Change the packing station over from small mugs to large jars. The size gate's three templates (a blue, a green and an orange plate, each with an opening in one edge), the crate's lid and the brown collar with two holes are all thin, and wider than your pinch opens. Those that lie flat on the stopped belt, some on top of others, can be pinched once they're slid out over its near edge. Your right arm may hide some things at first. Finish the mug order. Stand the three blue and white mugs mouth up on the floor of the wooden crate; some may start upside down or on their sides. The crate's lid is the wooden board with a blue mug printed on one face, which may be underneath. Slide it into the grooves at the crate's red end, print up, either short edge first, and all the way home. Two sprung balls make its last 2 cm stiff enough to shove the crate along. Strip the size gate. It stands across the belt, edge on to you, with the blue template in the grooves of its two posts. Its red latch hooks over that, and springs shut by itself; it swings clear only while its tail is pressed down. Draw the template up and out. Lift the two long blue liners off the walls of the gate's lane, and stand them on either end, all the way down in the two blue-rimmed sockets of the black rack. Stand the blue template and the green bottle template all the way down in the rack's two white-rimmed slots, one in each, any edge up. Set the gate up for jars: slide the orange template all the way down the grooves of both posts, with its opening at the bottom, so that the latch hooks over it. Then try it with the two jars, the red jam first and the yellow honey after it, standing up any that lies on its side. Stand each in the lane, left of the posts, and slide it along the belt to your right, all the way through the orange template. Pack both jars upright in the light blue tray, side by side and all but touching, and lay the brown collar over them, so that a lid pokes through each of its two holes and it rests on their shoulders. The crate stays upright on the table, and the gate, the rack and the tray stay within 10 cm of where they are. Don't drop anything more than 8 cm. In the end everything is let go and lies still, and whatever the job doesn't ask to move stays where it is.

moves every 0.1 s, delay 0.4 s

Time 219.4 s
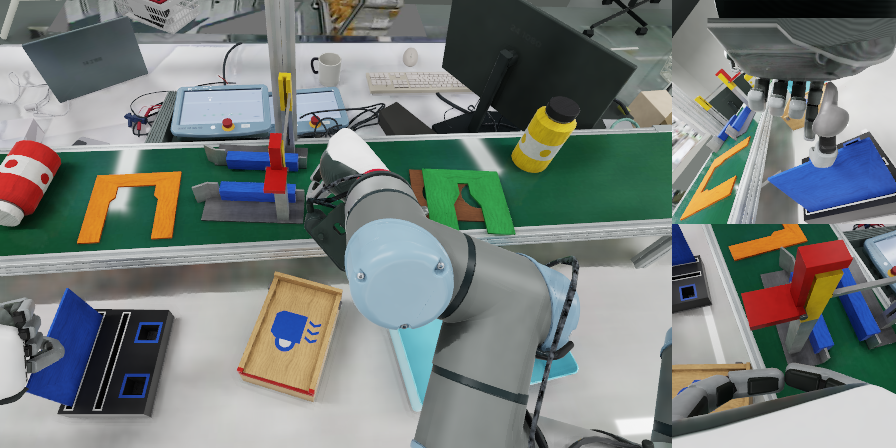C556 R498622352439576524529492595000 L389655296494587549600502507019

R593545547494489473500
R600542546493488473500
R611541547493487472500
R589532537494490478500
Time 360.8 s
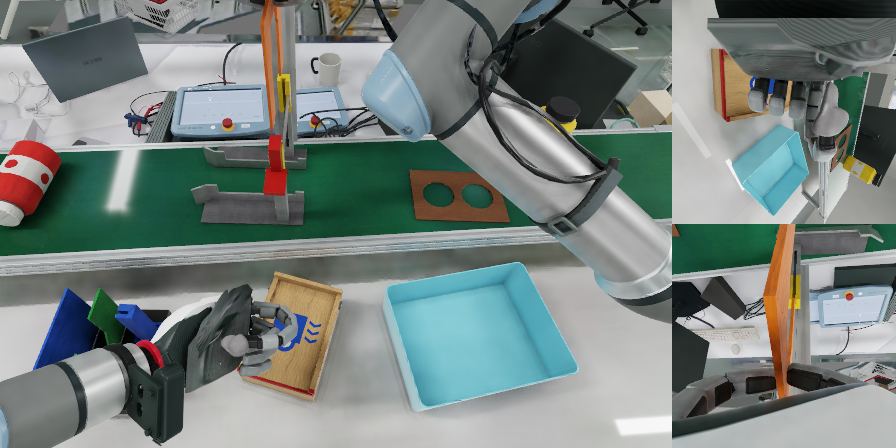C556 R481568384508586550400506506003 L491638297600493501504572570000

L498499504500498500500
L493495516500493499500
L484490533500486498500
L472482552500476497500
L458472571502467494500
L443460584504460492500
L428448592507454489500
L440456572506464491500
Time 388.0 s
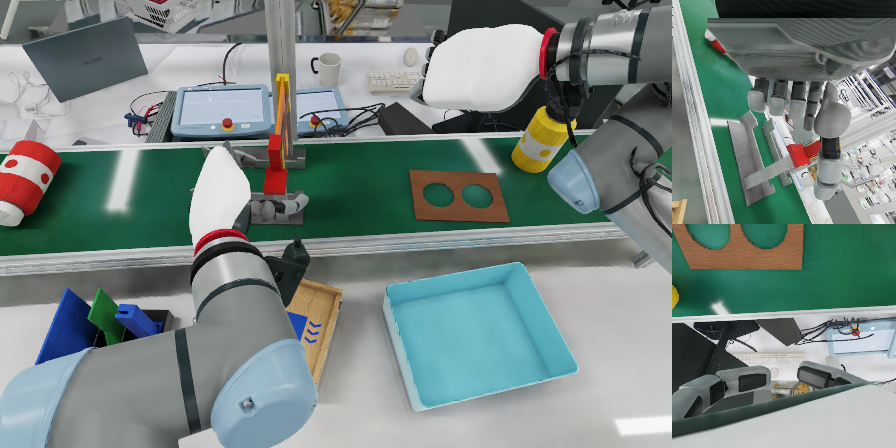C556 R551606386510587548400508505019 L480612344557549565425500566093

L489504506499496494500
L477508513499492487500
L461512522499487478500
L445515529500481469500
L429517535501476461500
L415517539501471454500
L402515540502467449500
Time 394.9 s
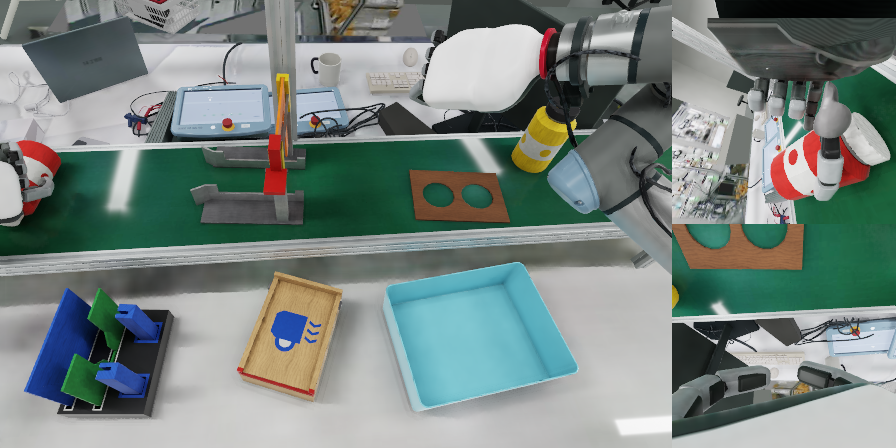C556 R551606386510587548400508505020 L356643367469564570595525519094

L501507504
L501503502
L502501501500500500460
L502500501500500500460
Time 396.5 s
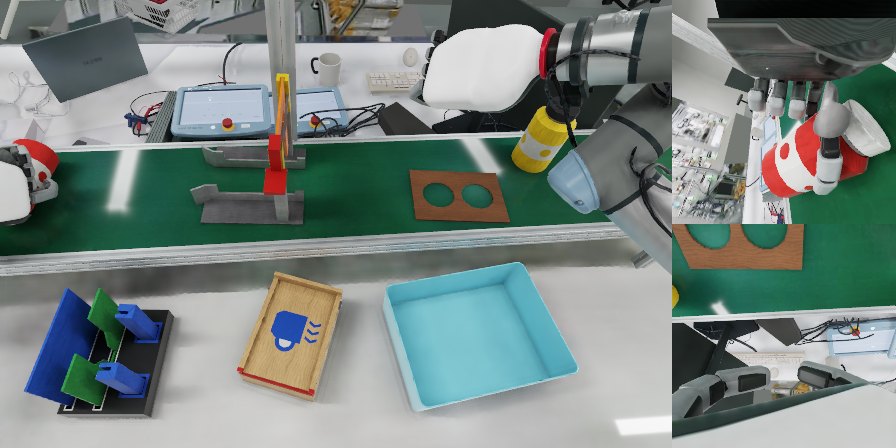C556 R551606386510587548400508505020 L356647369469565570595525519083

L499493500
L499495501
L500496501
L500497501
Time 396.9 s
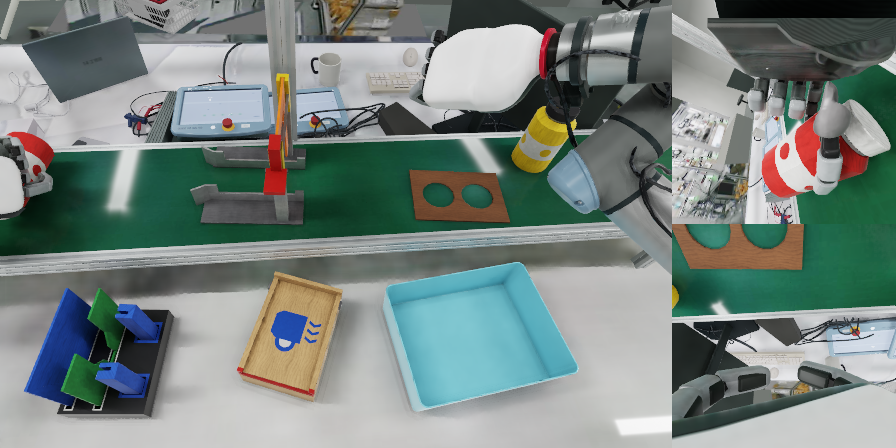C556 R551606386510587548400508505020 L356642369469565570595525519083

L500498500
hold
hold
hold
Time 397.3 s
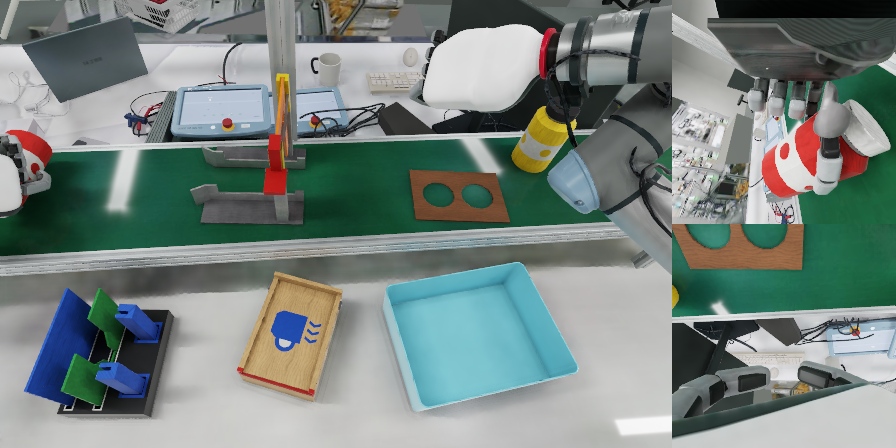C556 R551606386510587548400508505020 L356641369469565570595525519083

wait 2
L501500501
L507500504498498497490
L516499508495496494490
L529498513492493490490
L542496518488490486490
L555494521485488481490
L568491523482486478490
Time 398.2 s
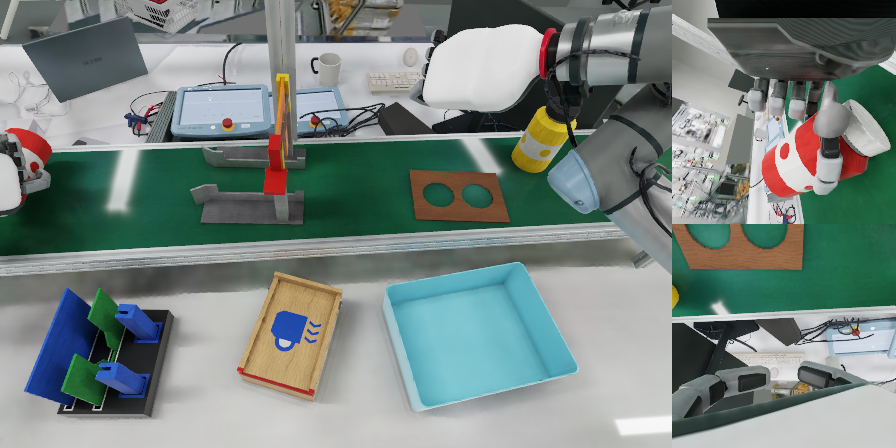C556 R551606386510587548400508505020 L356640369469565569595525520083

L580488524480484475490
L591484523478483472490
L600481521476483470490
L606477519475483469490
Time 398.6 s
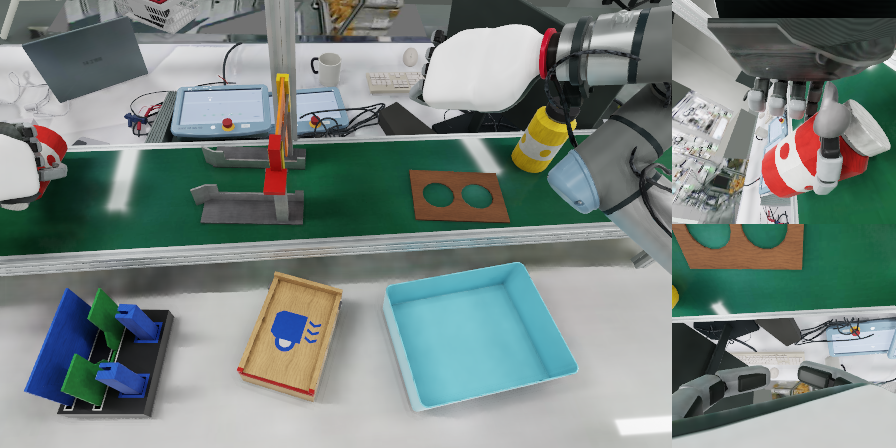C556 R551606386510587548400508505020 L365639373471574561595516525083

L610473516474483468490
L611470513474484469490
L609467509475485470490
L604466506477486472490
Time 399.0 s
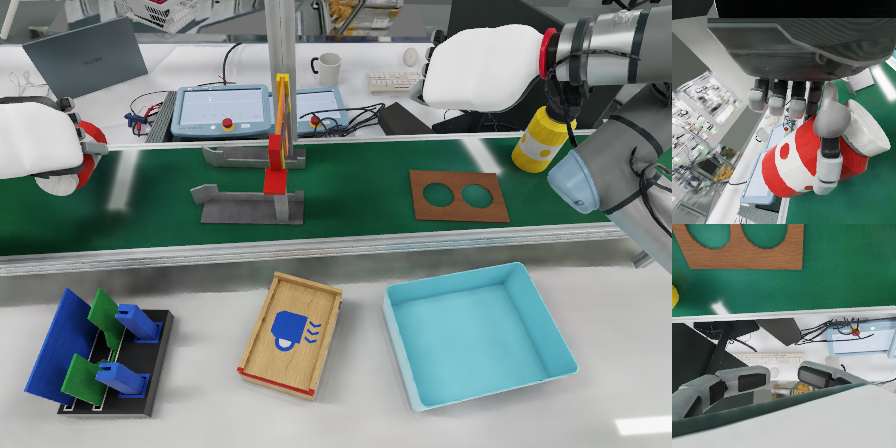C556 R551606386510587548400508505020 L388635379484590540592499538083

L596467504479488474490
L584469502481490477490
L569474501485492481490
L551480500489494486490
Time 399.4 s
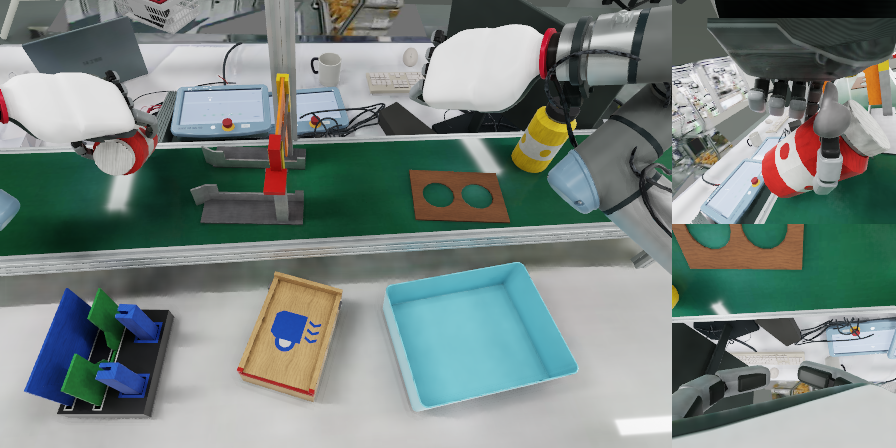C556 R551606386510587548400508505020 L414628382505598519584486552083

L534487500493496491490
L520493500495498495490
L512496500497499497490
L507498500
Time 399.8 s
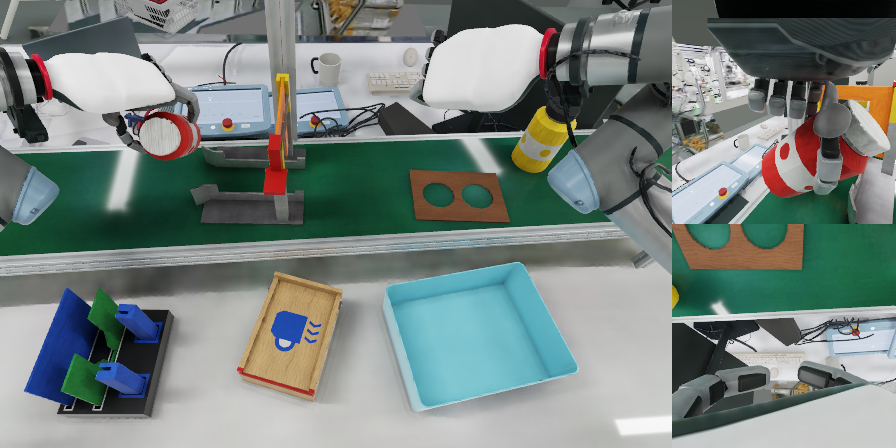C556 R551606386510587548400508505020 L431622382520598507577480561083

L504500500
L502501500
L502502500
hold
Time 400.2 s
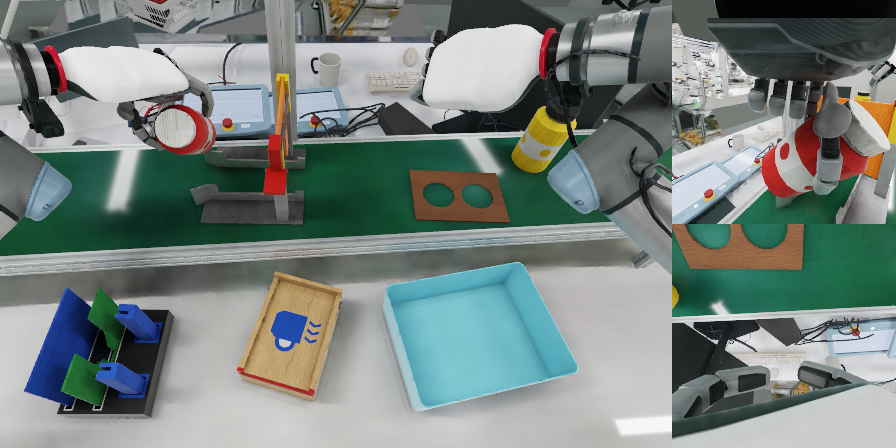C556 R551606386510587548400508505020 L437619382525597503574479563083

hold
hold
hold
L501500500499499500490
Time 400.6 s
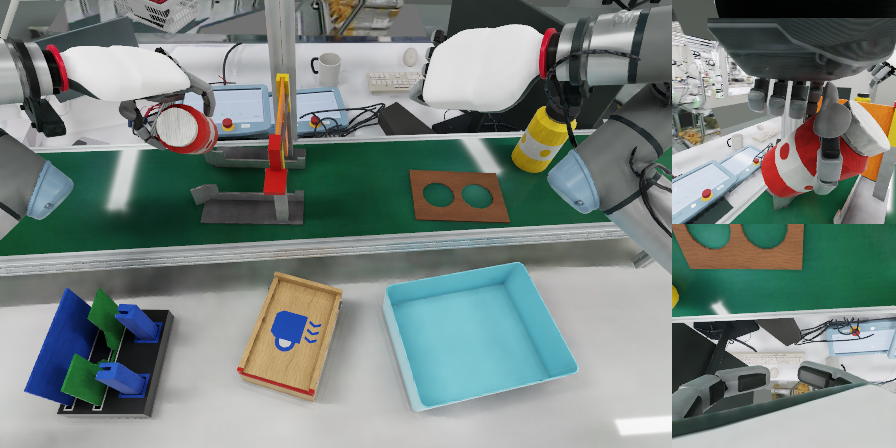C556 R551606386510587548400508505020 L438619382526597502574479564083

L507502500494494497490
L516503501486488493490
L527505501478480488490
L535508502470473484490
L541509503465466481490
L544510504463461479490
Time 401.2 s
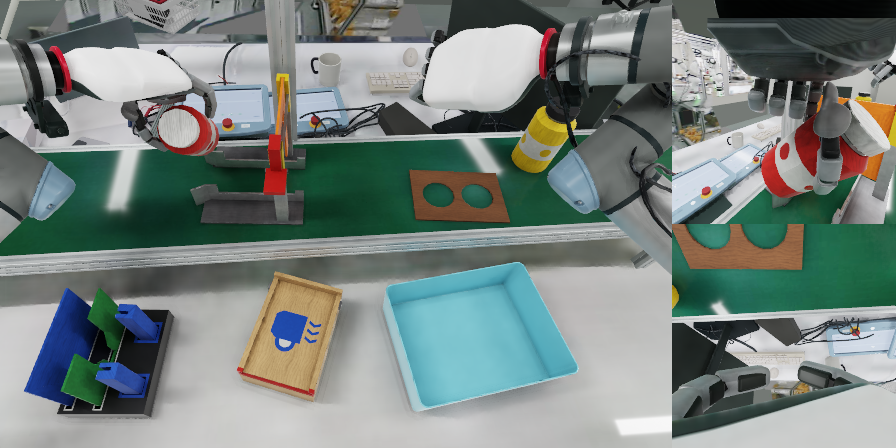C556 R551606386510587548400508505020 L439620382526596500573480565083

L543511505463458478490
L539512506465458479490
L532512507469460481490
L525510507475466485490
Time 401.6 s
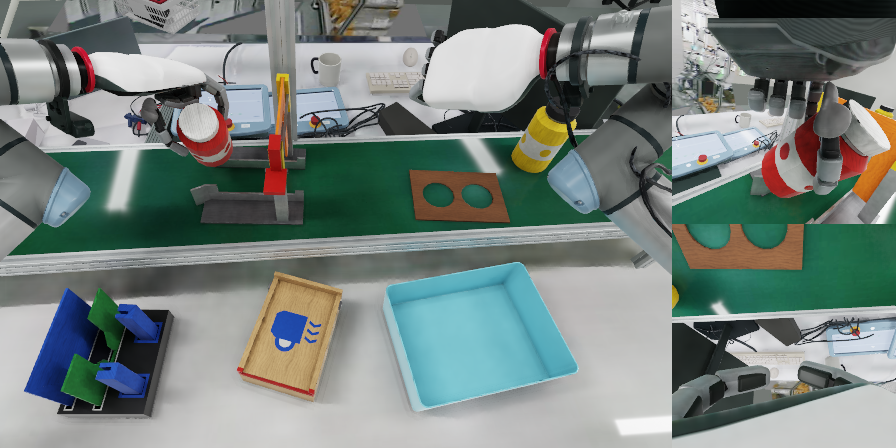C556 R551606386510587548400508505020 L447622382541590483552492585083

L518508505482474489490
L511504504488483493490
L506502502494490496490
L503500501497495498490
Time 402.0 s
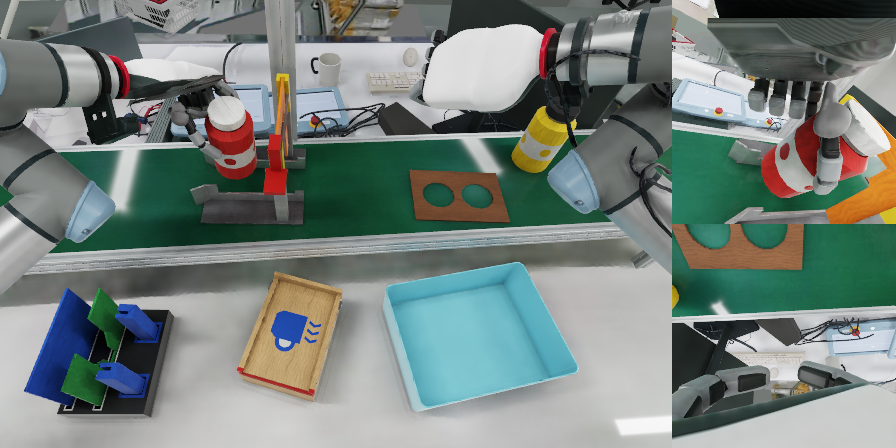C556 R551606386510587548400508505020 L456625384560577477524510597083

L502499500499497499490
L501499500
hold
hold
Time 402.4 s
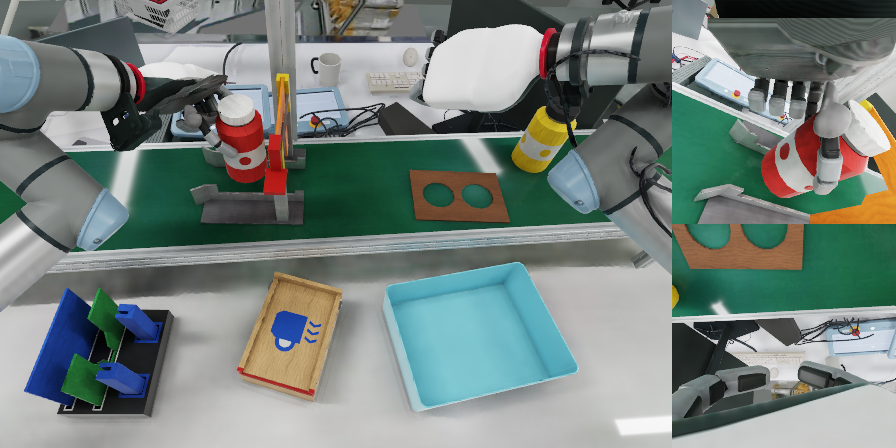C556 R551606386510587548400508505020 L459627385569570479508521597083

hold
hold
hold
hold
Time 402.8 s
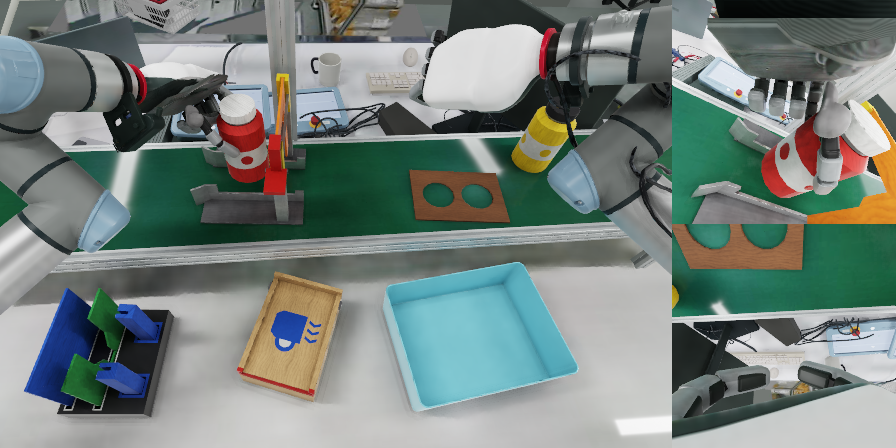C556 R551606386510587548400508505021 L459627385570569480506522597083

L499506500
L499512500
L500516501
L499521501
L500523501
L499524501
L500521501
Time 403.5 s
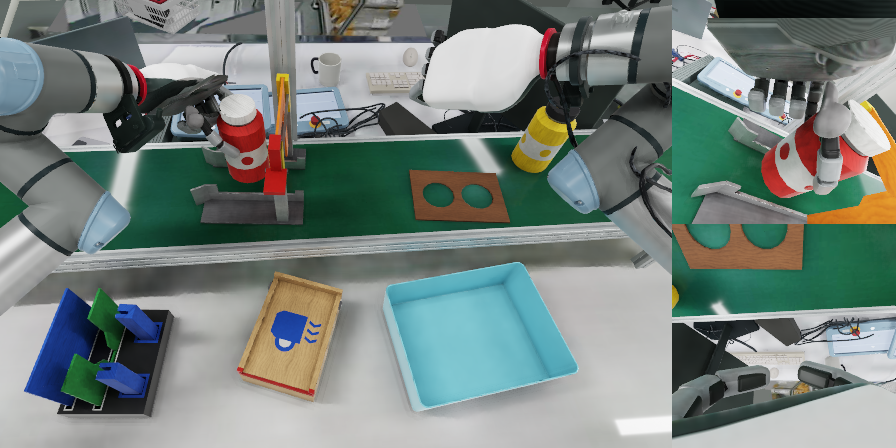C556 R551606386510587548400508505021 L459627384570569480507521598083

L500519501
L500518501
L500515501
L499512500
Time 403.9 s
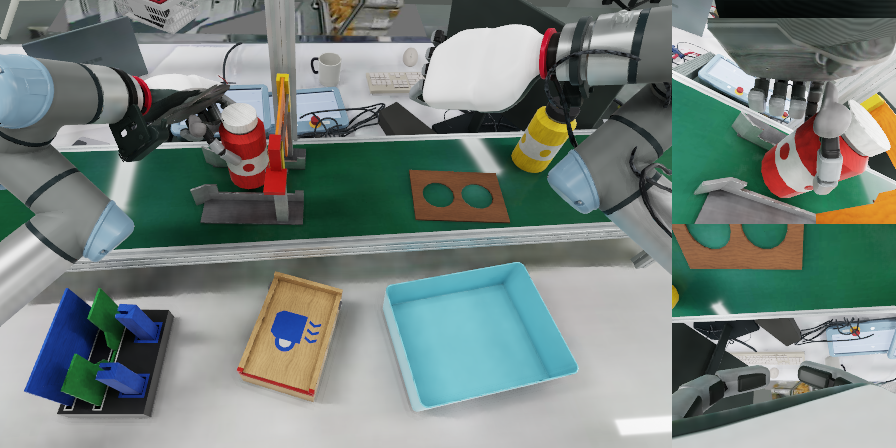C556 R551606386510587548400508505021 L459632385570569480507521598083

L499510500
L499508500
L499506501
L500504501
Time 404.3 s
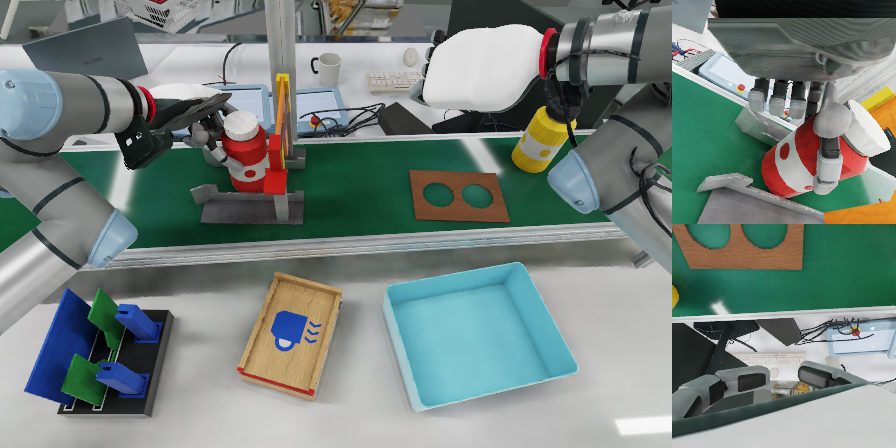C556 R551606386510587548400508505021 L459636385570569480507521598083

L500503501500500499524
L500502501500500499524
L500502500500500499521
L499502500500500500507
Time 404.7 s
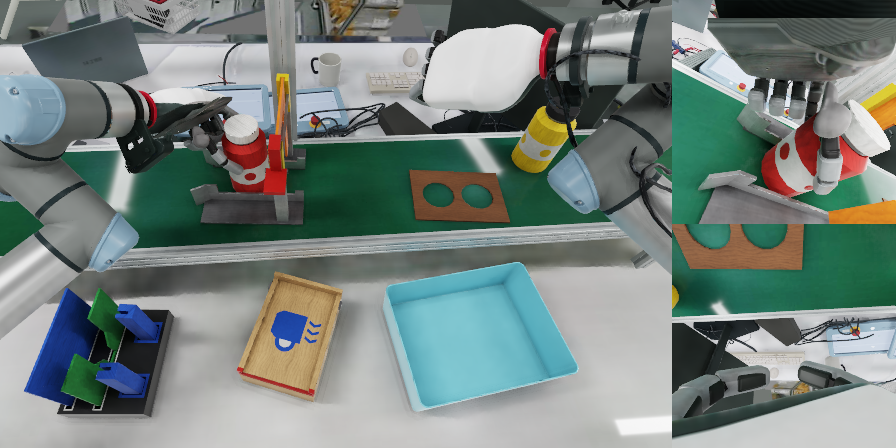C556 R551606386510587548400508505021 L459638385570569480507521598083

L499502500500500500505
L500501500500500500505
L500500500500500500505
L498494501500500500505
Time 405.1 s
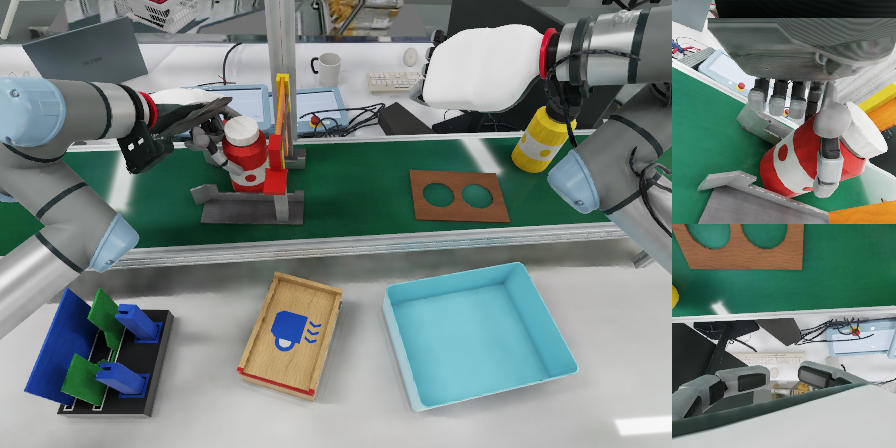C556 R551606386510587548400508505021 L459638385570569480507521598089

L495489501500500500505
L493484502500500500505
L491478503500500500505
L491475503
L491474503
L492473503
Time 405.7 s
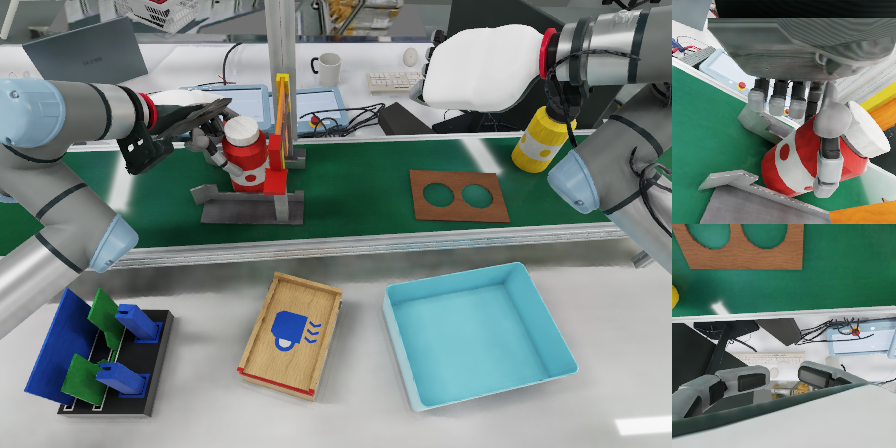C556 R551606386510587548400508505021 L459638385570568480507521597089

L493476503
L493475503
L493475502
L493476502
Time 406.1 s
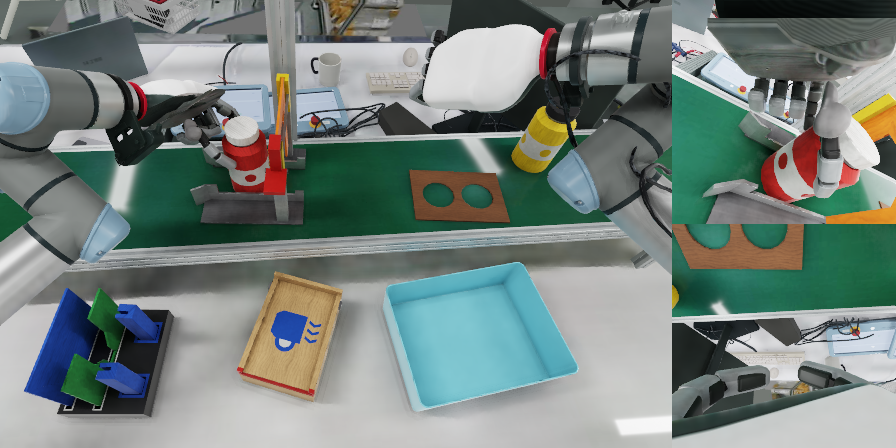C556 R551606386510587548400508505021 L456634385570568480507522597089

L491477502
L489478501
L489481501
L487480500501500500476
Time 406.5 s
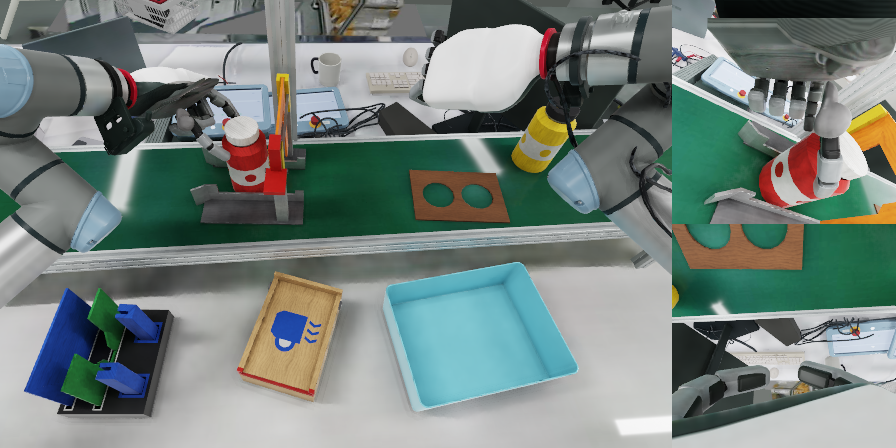C556 R551606386510587548400508505021 L454628386570568480507522597090

L486481500501500500476
L485481500501500500488
L483481500501500501460
L483480500500500501460
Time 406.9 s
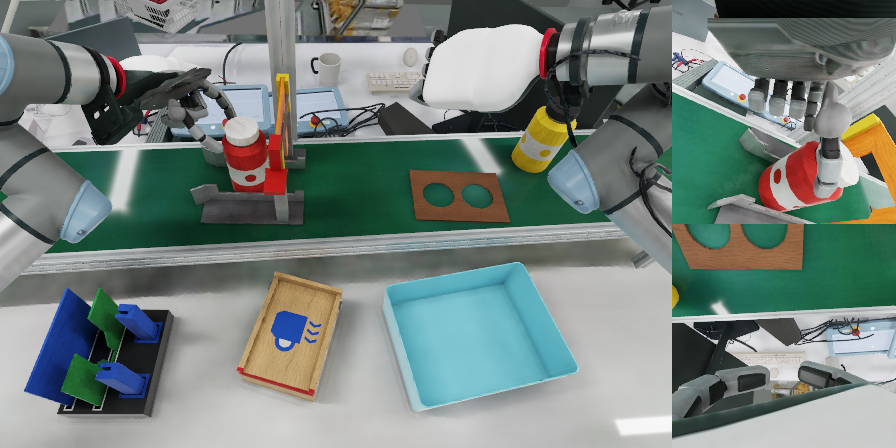C556 R551606386510587548400508505021 L452625386570568480507522597089

L482480500500500501479
L486484500
L486484499500500500475
L487485499500500500475
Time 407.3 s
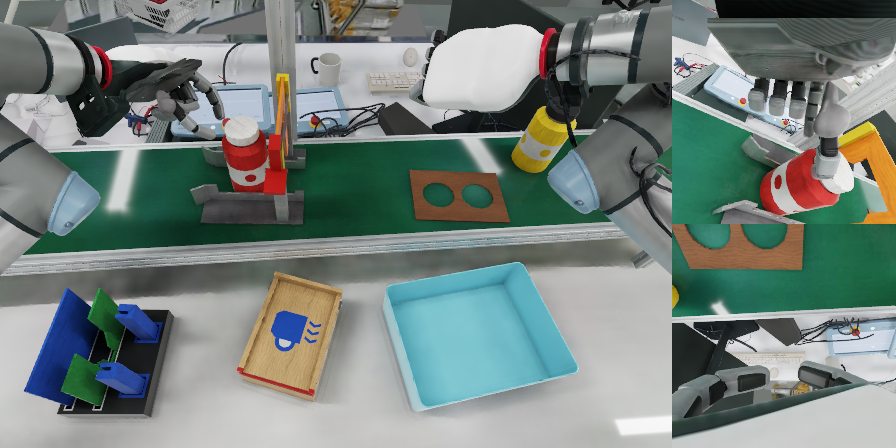C556 R551606386510587548400508505021 L449621386570569480507521598039

L489488499500500500493
L492490500
L495493500
L497495500
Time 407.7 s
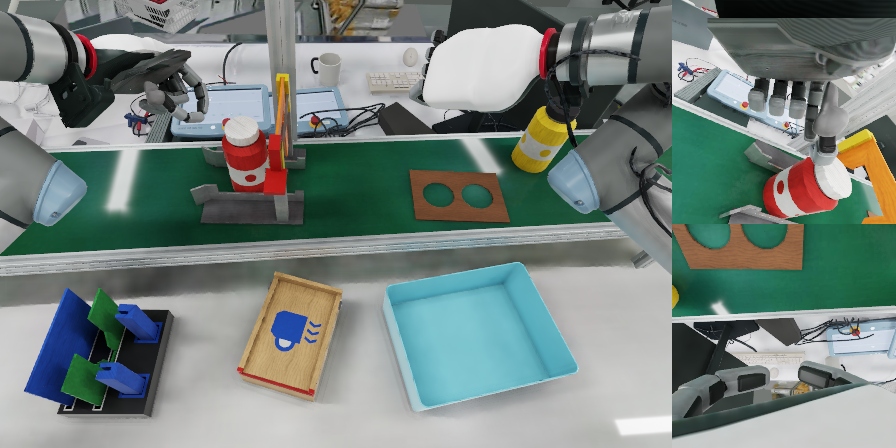C556 R551606386510587548400508505021 L445617386570569480507521597005

L499496500
L499497500
L500497500
L500498500
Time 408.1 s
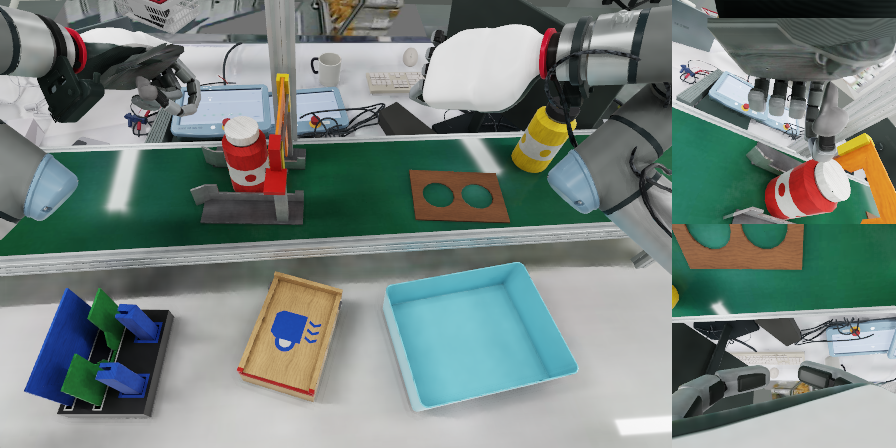C556 R551606386510587548400508505021 L443615386570569480507522597000

hold
hold
hold
hold
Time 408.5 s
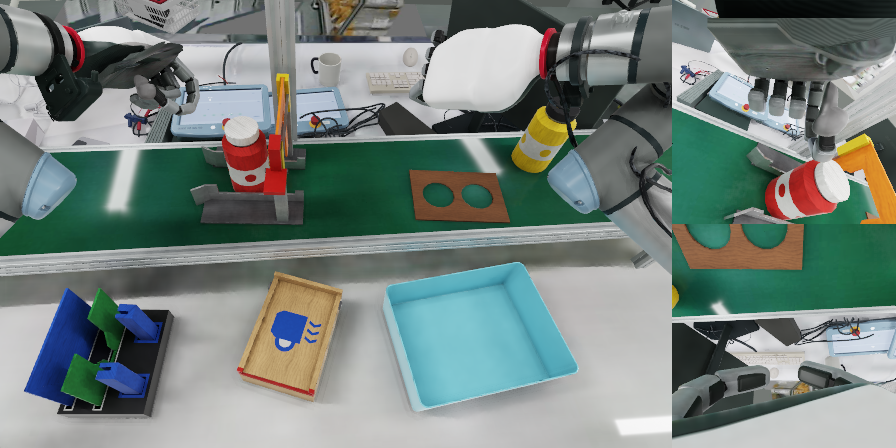C556 R551606386510587548400508505021 L443614386570569480507521597000

L502503500499499498500
L504513499496495495500
L508526498492489489500
L510542496487483484500
L511555495483477479500
L511562494481474477500
L509564494481473477500
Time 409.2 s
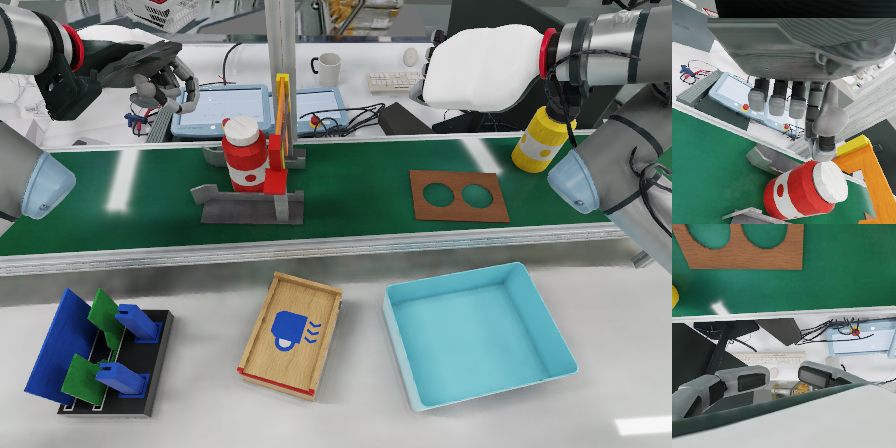C556 R551606386510587548400508505021 L443614386571568481506522597000

L506559494482475479500
L504547495486480484500
L502533497490486489500
L500521498494491494500
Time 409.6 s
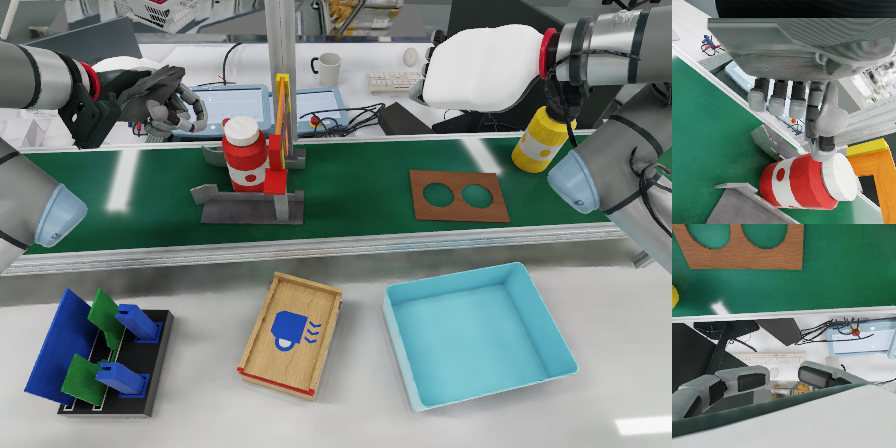C556 R551606386510587548400508505021 L446625385583553486494534594000

L500513499497495497500
L499508499498498499500
L499506499
L499504499
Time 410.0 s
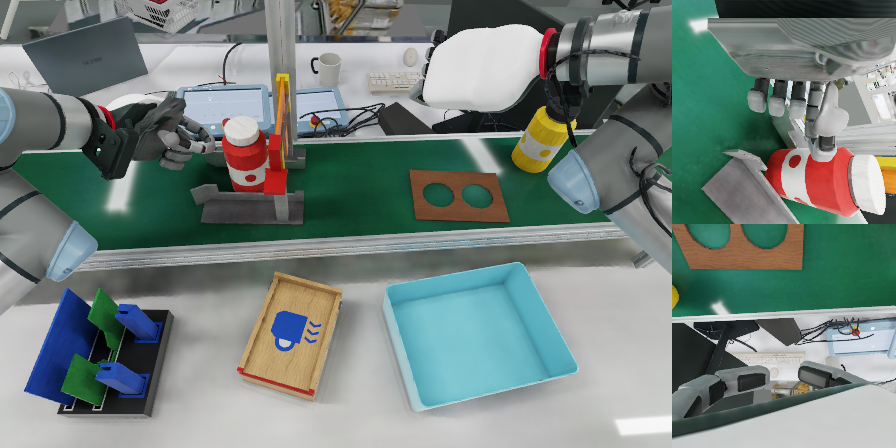C556 R551606386510587548400508505021 L447636384592540496484547587000

L499504499
L499504499
L500502499
hold
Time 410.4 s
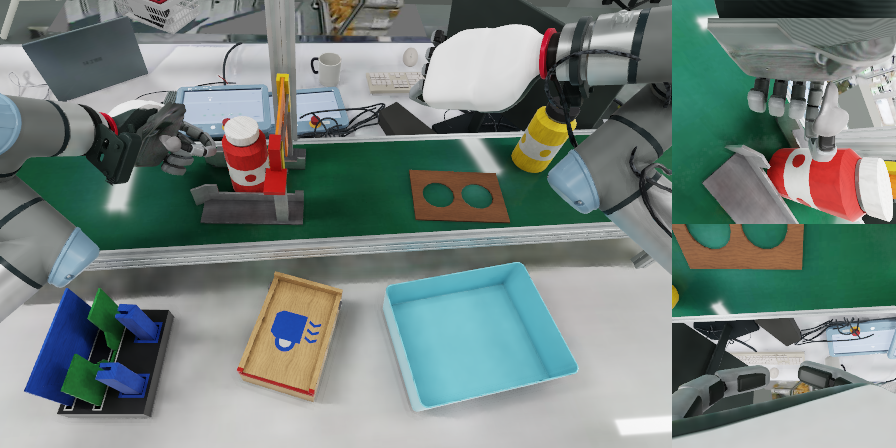C556 R551606386510587548400508505021 L447638384593538497482549586000

hold
hold
hold
hold
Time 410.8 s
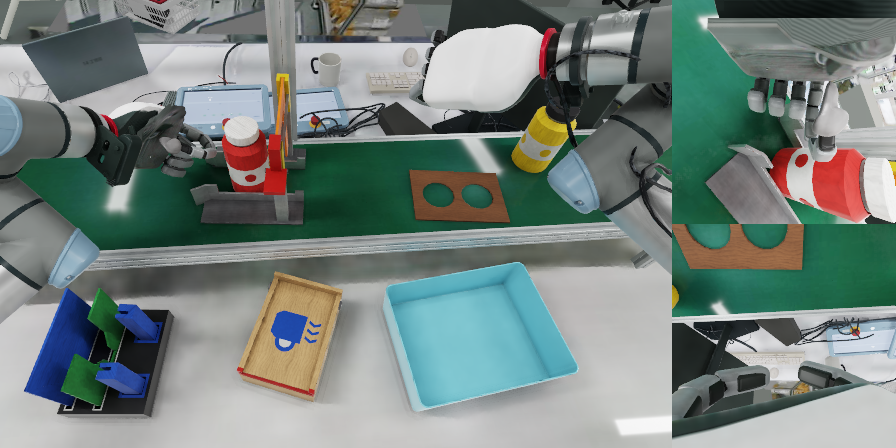C556 R551606386510587548400508505021 L447639384592538497482549585000

L505502500
L509505501
L512507501
L514507501
L513506501
L513504501
L512502501
L512501501
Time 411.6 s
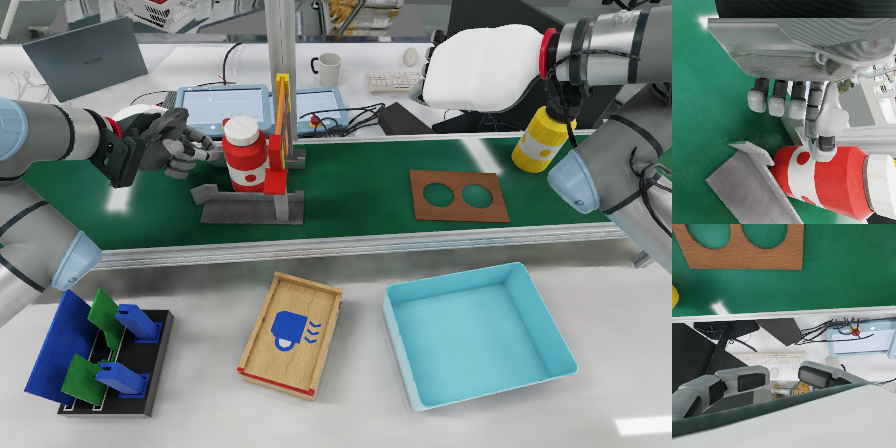C556 R551606386510587548400508505021 L449640383592538497482549585000

L512500501
L512500501
L513499501
L515499501
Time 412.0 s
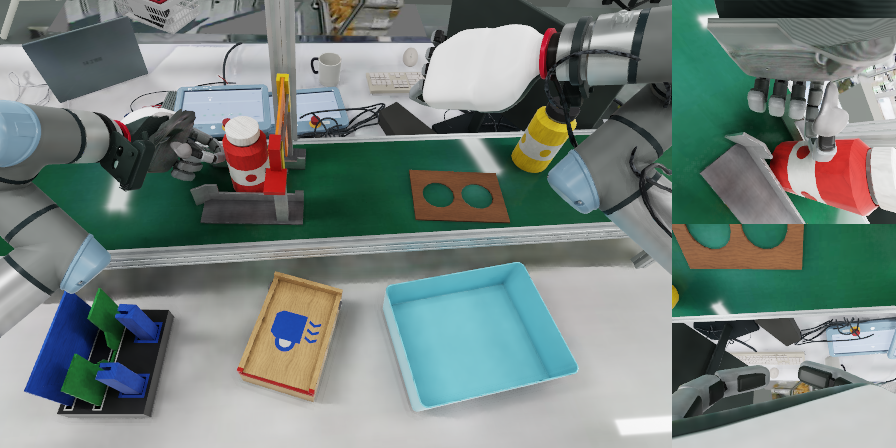C556 R551606386510587548400508505021 L452642384592538497482549585000

L517498501
L518498501
L519498501
L520498501
